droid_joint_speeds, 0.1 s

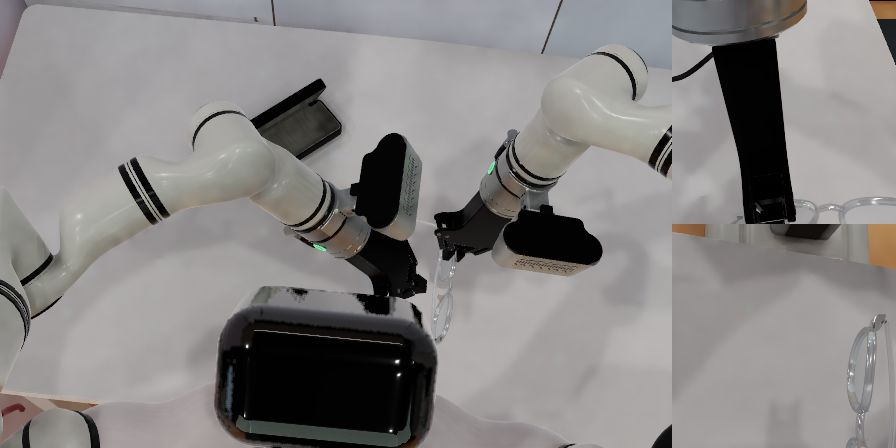R joints 54 82 -131 -77 -94 -75 42, 325 -127 109, -6 26 -96, -1 97 26, 5. L joints -49 -111 118 80 113 69 -139, 276 -85 118, -6 -57 -82, -100 7 2, 0. Camera -64 -15 1017, 42 3 -91, 7 -100 0

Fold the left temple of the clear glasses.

[0.00, 0.00, 0.00, 0.00, 0.00, 0.00, 0.00, 1.00, -0.56, 0.06, -0.30, -0.92, -0.28, -0.11, 0.74, 1.00]
